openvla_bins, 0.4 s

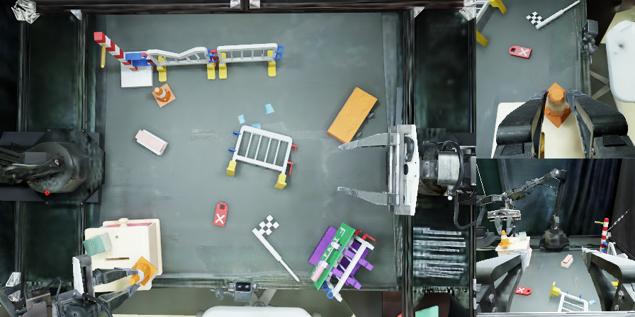R 183 17 544, -100 -2 -1, 2 -100 3, 63. L -220 255 666, 79 -7 61, 10 99 -2, 18. Camera 853, -3 -2 -100

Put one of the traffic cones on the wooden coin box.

128 128 128 128 128 128 255 116 134 128 128 128 133 0
